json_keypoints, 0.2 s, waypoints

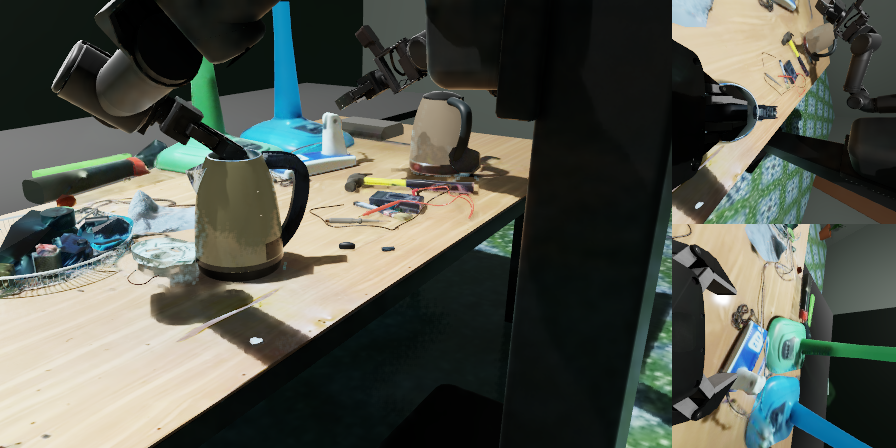R 469 -329 195, 81 20 -56, 25 -97 1, 107. L 287 236 205, -50 -64 -58, -79 61 0, 26. Camera -443 951 436, 55 -76 -33, -81 -59 0
{"right": {"points": [372.6, -353.8, 261.4, 453.6, -268.0, 194.3, 485.2, -390.6, 195.1]}, "left": {"points": [346.5, 313.0, 274.1, 268.5, 249.8, 204.5, 304.6, 221.8, 204.5]}}

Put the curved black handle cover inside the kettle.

{"left": {"points": [347.0, 314.0, 274.0, 263.5, 254.6, 205.0, 309.8, 218.6, 204.9]}}
